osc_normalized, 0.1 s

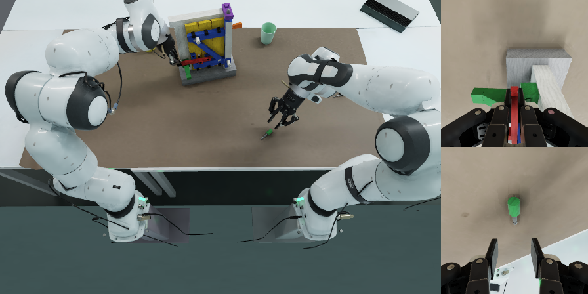R 297 -224 79, -36 44 -82, -79 -62 1, 39. L 568 184 144, 7 -28 -96, 97 22 0, 10. Camera -226 3 1034, 40 0 -92, -1 -100 0

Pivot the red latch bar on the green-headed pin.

[0.000, 0.000, 0.000, 0.000, 0.000, 0.000, 0.10, 0.000, 0.000, 0.000, 0.000, 0.000, 0.000, 1.00]
